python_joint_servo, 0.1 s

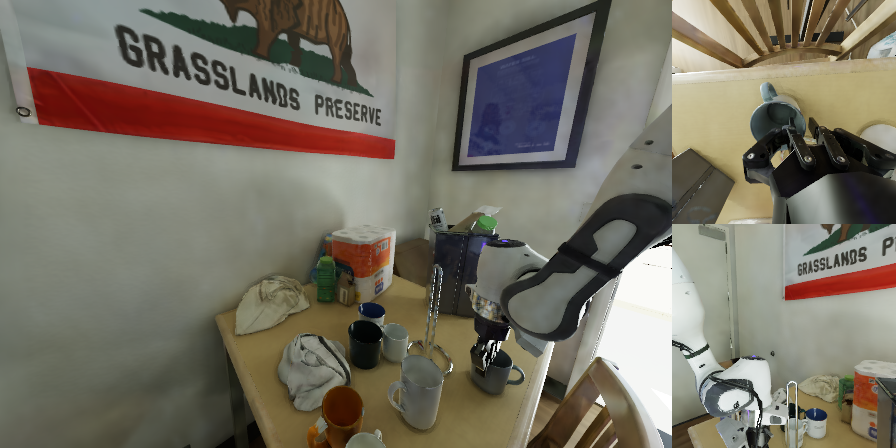R joints 0 17 -10 -142 -5 159 -3, 470 -87 70, 0 -7 -100, 4 100 -7, 31. Camera 344 507 544, 77 -60 -21, -61 -79 1
arm.servo_j([0.008, 0.296, -0.171, -2.476, -0.091, 2.775, -0.053])
arm.gripper.move(0.031)

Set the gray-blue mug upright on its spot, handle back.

arm.servo_j([0.001, 0.295, -0.162, -2.476, -0.072, 2.776, -0.059])
arm.gripper.move(0.021)
